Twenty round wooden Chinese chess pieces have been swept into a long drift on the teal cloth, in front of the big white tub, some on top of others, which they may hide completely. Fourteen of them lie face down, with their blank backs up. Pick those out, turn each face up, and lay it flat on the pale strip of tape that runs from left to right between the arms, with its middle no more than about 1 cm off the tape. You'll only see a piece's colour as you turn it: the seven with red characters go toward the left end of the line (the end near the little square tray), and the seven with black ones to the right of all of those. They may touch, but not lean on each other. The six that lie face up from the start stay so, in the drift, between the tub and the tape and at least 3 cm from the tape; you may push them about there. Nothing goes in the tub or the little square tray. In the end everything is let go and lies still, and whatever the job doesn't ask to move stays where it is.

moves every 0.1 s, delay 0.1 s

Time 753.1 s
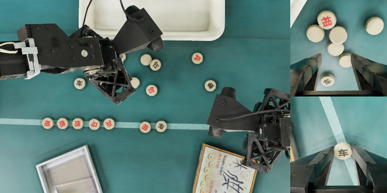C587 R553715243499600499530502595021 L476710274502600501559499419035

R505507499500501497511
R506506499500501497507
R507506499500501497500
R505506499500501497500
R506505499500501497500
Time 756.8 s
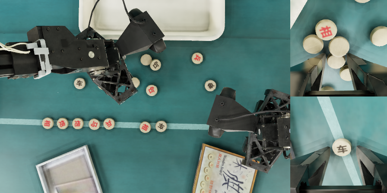C587 R554716243501600499531501595032 L477716274501600501559500419021

L499501499500499500491
L498501499500499501491
L499501500500500501491
R499487500 L497500499
R499475500 L497498499
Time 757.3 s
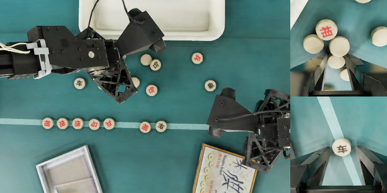C587 R554716243502600499531501595032 L477716274501600501559500419021

R498479500 L497496498
R497488501 L497495499
R497495501 L497488498
R496496500 L498479498
R496497500 L505470496503510487490
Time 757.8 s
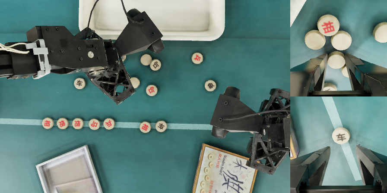C587 R555711243502600499531501595032 L475715274498600500559501419021

R496497501 L510466492506520476490
R489487500499502513513 L515465487509526470490
R483477500498506524513 L517466484511528469490
R477471500496508531508 L518468481513528469490
R475472501495508532500 L520468479514527469490
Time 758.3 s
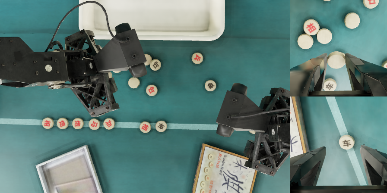C587 R548703243478597497535511593044 L480702269537593506525496403021

R469474501494508532500 L521469477515527469490
R466475501494509532500 L521470476516526469490
R462476501493509532500 L521472476517524469490
R460477502493507532500 L521473474518523469490
R462481504494507529500 L522473473520522468490
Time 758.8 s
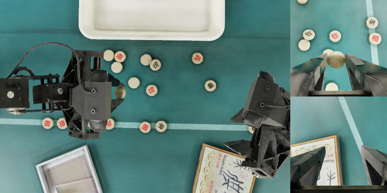C587 R531690242432573494533538586044 L488692259576565504489519402021

R475490502495504520500 L514481481513513478490
R473490500495502522500 L513485481513511479490
R468490501495503526500 L516486480518511475490
R462488502493506531500 L519484474522511470490
R465491504493507531500 L516484475520508470490
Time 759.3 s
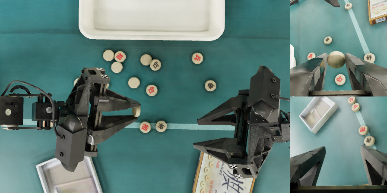C587 R515683242408539494520558579044 L495684249595531499482552416021

R469493503494507531500 L513488479518505472490
R475493501494506527500 L509491485513502478490
R479494500494505523500 L507493489509501483490
R484498500497503514500 L507493494505500490490
R487499501499502507500 L505494497502500494490
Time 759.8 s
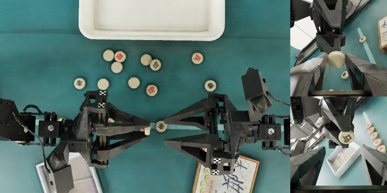C587 R504680243400503501502569572044 L498681243600502498497570429021

R491500500 L504495498
R493501501 L504495498
R492501500 L503495498
R490502500 L504495498
R490501500 L502497499
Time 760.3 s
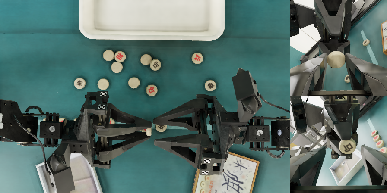C587 R499680243400500501501570572044 L499680243600500498498571429021

R491502502 L501499498
R494501503 L501499498
R498502502
R500501503
R500502503
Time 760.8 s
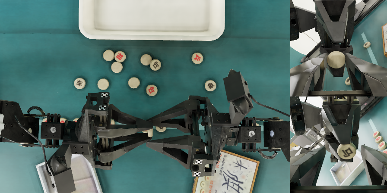C587 R497680242400501501501570571044 L499680243600500497498571429021

R500502503
R500501503
R500501502
hold
hold
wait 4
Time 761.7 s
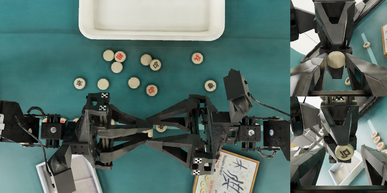C587 R497680243400500501501570572044 L499680243600500497498571429021

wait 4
R500500500500499500466
R500500500500499500466
R500500501500500500479
R500499499500500500491
R500500499500500500491
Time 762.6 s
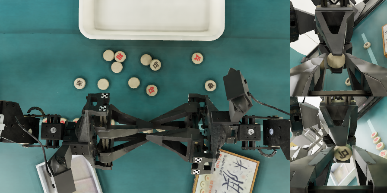C587 R497680243400501501501569572021 L499680242600499497499571429021

R500500499500500500490
L499501501500500501516
L499501501500499501516
L500500501500499500511
hold
hold
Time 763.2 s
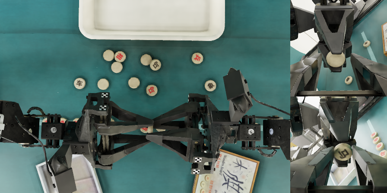C587 R497680243400501501501569572021 L499680243600500498499571429035

hold
hold
R502500499 L485500499
R504500499 L470500501
R511502499503498488490 L469501507498501512500
R518507499506495476490 L477503513496501524500
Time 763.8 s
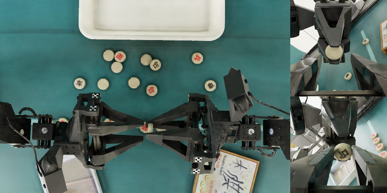C587 R498681243400504501504568573021 L493680242600503497496571429035

R525509499507493469490 L482510520494499532500
R528513503508493467490 L483515525493497535500
R532516504509494466490 L482520525493495535500
R534517503509495465490 L485520525494492534500
R533517502508495466490 L487519524494491533500
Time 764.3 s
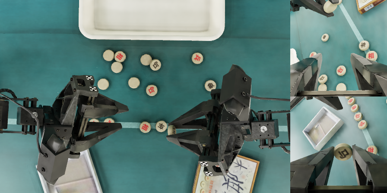C587 R510687243415552494526551582021 L486687251585552498466553423035

R528513505508497470490 L486521524494489533500
R520509503506497479490 L492511518497492520500
R522510500503495477490 L493514517496492520500
R527513497502496473490 L492519518495490525500
R530515500503496472490 L489526521494488531500
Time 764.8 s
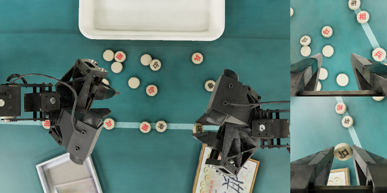C587 R522693243444583496536529589021 L481695258558581503459532415035

R531516501505494474490 L488528521494487533500
R530518501505493475490 L488528519494487534500
R529519500504493476490 L489527518495487533500
R529522500503494477490 L491523514496489528500
R530523499502495479490 L493519511497492522500
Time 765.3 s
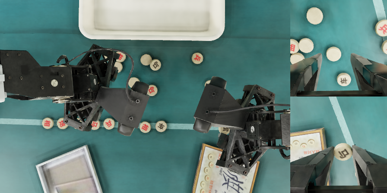C587 R536701244478597497534510593021 L476708265512599502466506406035

R526523500502496484490 L496513508498495512500
R522522499501498487490 L497509507499497505500
R516519499501499490490 L499504506500497502500
R514518500501500492490 L501501505
R511517500501500494490 L500500505
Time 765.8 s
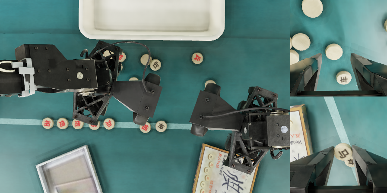C587 R543708244494600498532504595021 L475712266502600501469501405035

R508517500501500495490 L501499505
R507516499500500495490 L500499505
R507514499500500496490 L501499504
R508513499500500496490 L499500504
R507511500501501496490 L500500502
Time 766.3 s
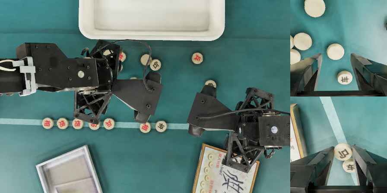C587 R543713244497600499532502595021 L475712267501600501470501405035

R508510500501501496490
R507508500500501496490
R506506500500501497514
R506505501500501497511
R505503500500501498507
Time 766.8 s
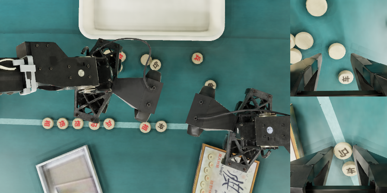C587 R544716244499600499532501595032 L475712267501600501470501404035

R505503500
R505502501
R505502500
R505502500
R505502500
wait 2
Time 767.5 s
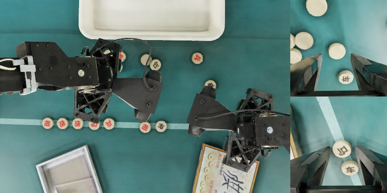C587 R545716244501600499532501595032 L475712267501600501470501404035

hold
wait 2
L500503500
L499507500
L499509500500501501500
L498508500
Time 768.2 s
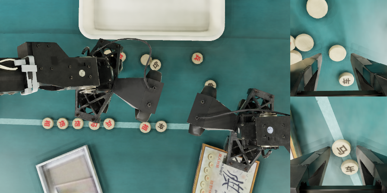C587 R545716244501600499532501595032 L475713267502600501470501404035

L498508499
L498509500500500502500
L498508500
L499505500
L500502500
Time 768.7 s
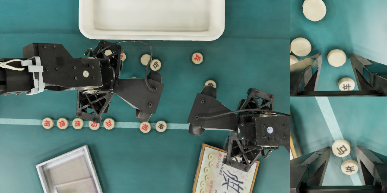C587 R545716244501600499533501595032 L475716267500600501470501405035

hold
L499502499
L500502499
L499502500
L499502500
L499502499
hold
L499502500500500500476
L500502500500500500476
L499502499500501501486
L499502500500501501491
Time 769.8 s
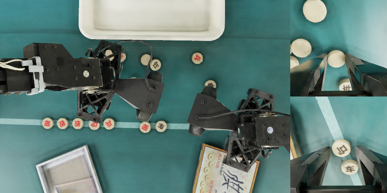C587 R545716244501600499532501595032 L475716267500600501471501404021

L498502500500501501491
L498502499500501501491
R499488500 L499490499
R500476500 L498480500
R490467500499503513513 L504469496502504487490
R481464500498506526513 L512461494504508472490
R476465500497507533508 L515462489505512466490
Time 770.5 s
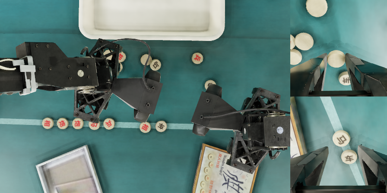C587 R544708243490599498535505593043 L476709267512599503468506405021

R474466500496507534500 L516464483506513465490
R471468499495507535500 L516467479506513465490
R468469500494508535500 L517469478506514464490
R465469500493508535500 L519470477507513464490
R464470501493507534500 L519472476506512465490
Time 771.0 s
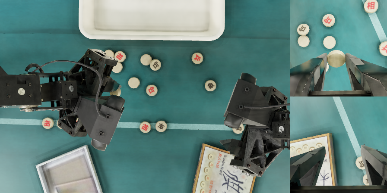C587 R531695243442581495536532588044 L485695260562578504461535415021

R467474504495507531500 L521473474507512464490
R475481501495503523500 L512482481504508476490
R474483499495501524500 L511485482504507477490
R470483499496502528500 L514487481505506473490
R466481502494505532500 L517485477507505467490
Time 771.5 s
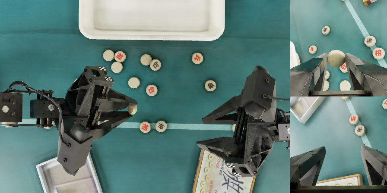C587 R518686242414550494525553581044 L493685251590543499472558423021

R467483503493507533500 L515487477507503468490
R468485502493507533500 L512489481506501470490
R475490500494506529500 L507493487504500477490
R478490501495505526500 L505494491502500483490
R482491500497503517500 L504495495501500490490
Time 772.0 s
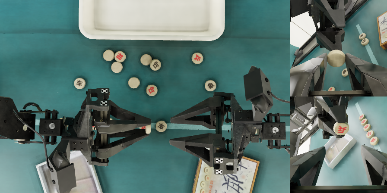C587 R506682243400509500506568573044 L499681244600504498496570429021

R485493500499501509500 L502496495501500495490
R487493500500500504500 L500497497
R489495500 L500498497
R488495501 L499499497
R487495501 L500499498
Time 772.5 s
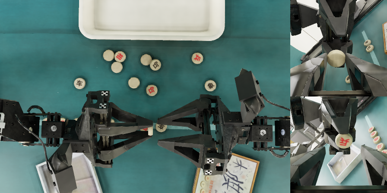C587 R501681243400502501502569572044 L499681244600500499499570429021

R486495502 L499499498
R486495503 L500499498
R490494503
R494495504
R497496504
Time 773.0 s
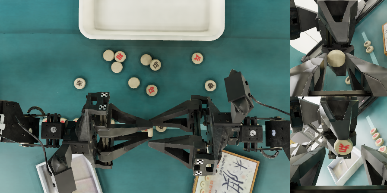C587 R498682242400503500502569572044 L499680243600500498499571429021

R497495504
R497494503
R497495503
R498495503
R498496503
R499498501
R500498500
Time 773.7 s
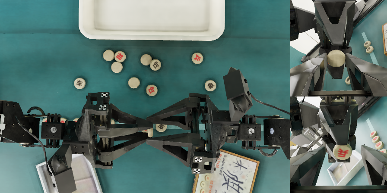C587 R497681243400501501502569572044 L499680243600500498499571429021

R500499499
hold
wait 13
R500500499500500500466
R500500500499500500466
R500499500500500500479
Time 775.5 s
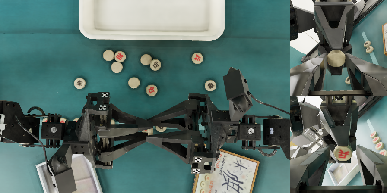C587 R497680243400501501501569572021 L499680243600500498499571429021

R500500500500500500490
R500500499499500500490
R500500500500500500491
L499500501500500500516
L500500500500500500516
L500500500500500500511
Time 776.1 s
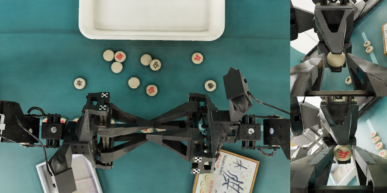C587 R497680243400501501501569572021 L499680243600500498499571429034

hold
hold
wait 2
R502500500 L485499500
R504500500 L470500501
R501503500503498487490 L461494484500507500509
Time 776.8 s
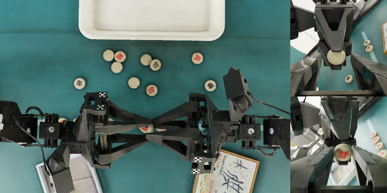C587 R497680243400501501501569572021 L496680243600500498499571430035

R498509500507496474490 L459488466500514500509
R495513501508494466490 L472482448499519500506
R493514505508494464490 L482481439499521501500
R492515505509495464490 L489481435499521502500
R491516505509496464490 L491480436500521502500
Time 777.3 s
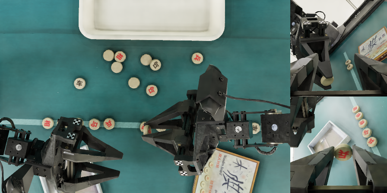C587 R495686243411546495524554580021 L485673223596500473482571432044

R492516507508498469490 L495485458499513501500
R494512504505497477490 L498493480499506500500
R493516502504496474490 L500498495
R491521501502496468490 L502499499
R489522502504496464490 L502499499
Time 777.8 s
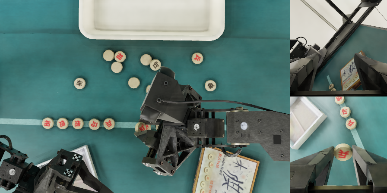C587 R492691244440580496537532587021 L483669212592500462473572436044

R491523504505494463490 L502499499
R491522505505494463490
R492523505503493463490
R493522505503494464490
R492525505502497477490
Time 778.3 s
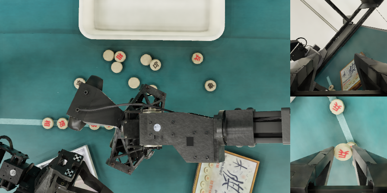C587 R488702244492600498537504593021 L483669212592500462473571435044

R490526504501499491490
R493522504
R495516504
R496512503
R498512502500501499490
